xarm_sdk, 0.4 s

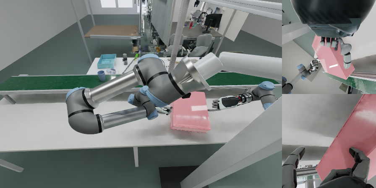R 235 -132 2, 48 40 -78, -42 89 20, 98, tips 21 77 195, 20 188 193, 5 133 125, -17 130 124, -39 129 119. L 286 255 41, 66 -74 15, -44 -54 -71, 99, tips -29 70 199, -31 182 197, -13 128 130, 9 128 128, 31 129 121. Camera -387 545 807, 72 -5 -69, -7 -100 0
right.set_servo_cartesian([235.3, -131.7, 2.0, 165.8, 36.1, -163.2])
right.set_gripper_position(839)
right.move_thumb(21.3, 77.0, 194.7)
right.move_index(20.3, 188.2, 192.7)
right.move_middle(4.8, 132.9, 124.6)
right.move_ring(-17.3, 130.0, 124.2)
right.move_little(-38.8, 128.7, 118.7)
left.set_servo_cartesian([285.9, 255.3, 40.5, -78.1, -43.2, -146.5])
left.set_gripper_position(849)
left.move_thumb(-28.6, 69.9, 199.2)
left.move_index(-30.9, 182.3, 197.4)
left.move_middle(-12.7, 127.8, 130.1)
left.move_ring(9.4, 127.7, 128.1)
left.move_little(30.5, 129.0, 120.9)

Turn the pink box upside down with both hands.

right.set_servo_cartesian([236.4, -130.0, 1.6, 164.9, 35.3, -164.2])
right.set_gripper_position(850)
right.move_index(20.3, 188.3, 192.7)
left.set_servo_cartesian([284.9, 250.3, 40.6, -78.0, -44.0, -146.5])
left.set_gripper_position(850)
left.move_index(-30.9, 182.4, 197.4)
